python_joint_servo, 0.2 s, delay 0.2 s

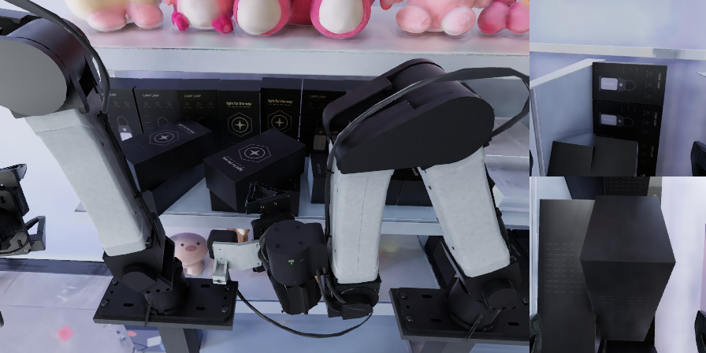R joints 95 120 25 87 73 -84, 131 97 93, 93 37 -4, 2 5 100, 97. L joints 102 97 43 -45 78 8, 114 486 123, 96 17 -21, 20 5 98, 98. Camera -315 60 499, 80 4 -59, 6 -100 0
right.servo_j([1.665, 2.099, 0.439, 1.518, 1.279, -1.466])
right.gripper.move(0.097)
left.servo_j([1.782, 1.691, 0.755, -0.790, 1.360, 0.148])
left.gripper.move(0.098)

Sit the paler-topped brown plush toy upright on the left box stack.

right.servo_j([1.659, 2.072, 0.432, 1.524, 1.255, -1.465])
right.gripper.move(0.098)
